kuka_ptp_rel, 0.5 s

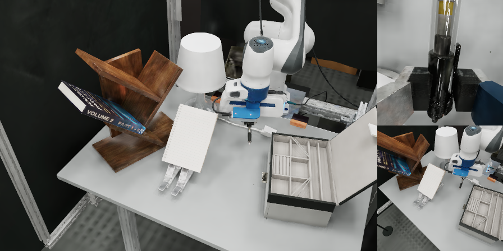R joints 10 -22 -8 -164 -5 144 31, 356 21 111, 4 0 -100, 35 -94 2, 14. Camera 1295 259 919, -68 -33 -66, -44 90 0

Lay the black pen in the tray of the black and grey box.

PTP_REL {A1 5.79, A2 11.15, A3 9.75, A4 18.35, A5 4.86, A6 -8.48, A7 16.05}
GRIP(0.0)
